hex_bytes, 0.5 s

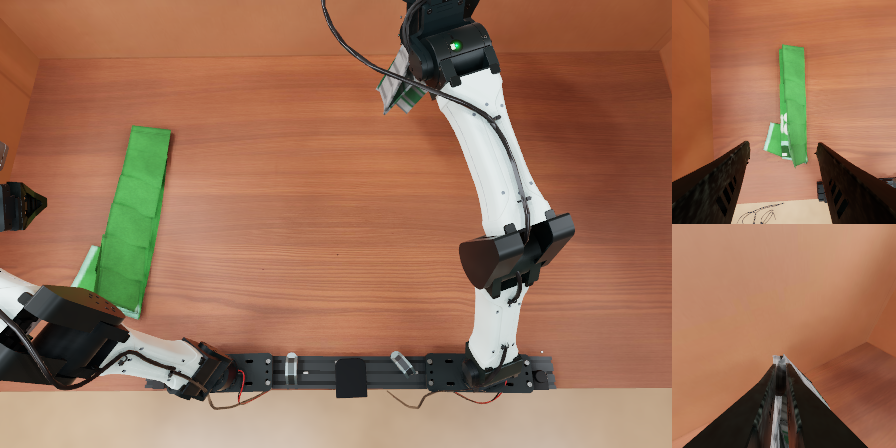R 169 471 564, 36 23 90, 91 15 -40, 11. L -501 602 243, 4 89 45, 100 -1 -7, 63. Camera 890, -1 95 32, 100 1 0

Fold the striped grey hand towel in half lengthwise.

8856B179F8A3868859FFF80080080080080080051B
